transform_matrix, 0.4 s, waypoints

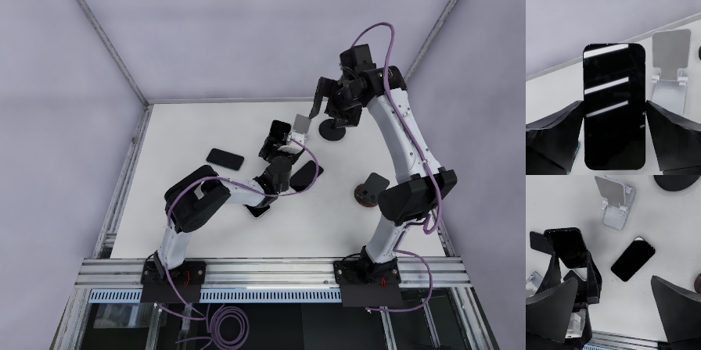R 404 -175 273, 55 18 -82, -12 -95 -29, 90. L 409 -34 149, 100 -7 1, -6 -94 -34, 70. Camera -127 5 847, 50 2 -87, 0 -100 -2
right matrix: 0.827 -0.123 0.548 0.404 -0.261 -0.948 0.181 -0.175 0.497 -0.293 -0.817 0.273; gripper: 0.090
left matrix: -0.030 -0.061 0.998 0.409 -0.334 -0.940 -0.068 -0.034 0.942 -0.335 0.008 0.149; gripper: 0.070

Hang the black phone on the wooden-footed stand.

right matrix: 0.832 -0.126 0.541 0.405 -0.260 -0.949 0.180 -0.175 0.490 -0.290 -0.822 0.270
left matrix: -0.202 -0.095 0.975 0.392 -0.271 -0.951 -0.148 -0.101 0.941 -0.294 0.167 0.188; gripper: 0.029
